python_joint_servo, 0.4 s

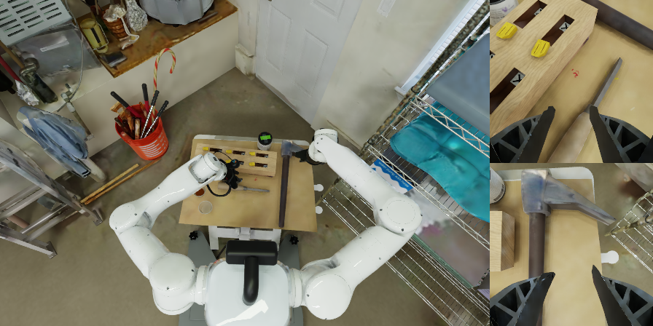R joints 24 -40 -32 -90 159 44 -55, 516 -260 186, 26 -1 -96, -8 -100 -1, 43. L joints 32 -44 -21 -99 -53 56 -20, 468 44 105, 26 -47 -84, -87 -50 2, 40. Camera -31 25 1220, 45 -1 -89, 3 -100 2
right.servo_j([0.421, -0.701, -0.567, -1.565, 2.779, 0.766, -0.956])
right.gripper.move(0.043)
left.servo_j([0.565, -0.767, -0.368, -1.732, -0.923, 0.983, -0.345])
left.gripper.move(0.040)

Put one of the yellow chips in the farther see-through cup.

left.servo_j([0.449, -0.973, -0.316, -1.740, -2.049, 0.897, 0.852])
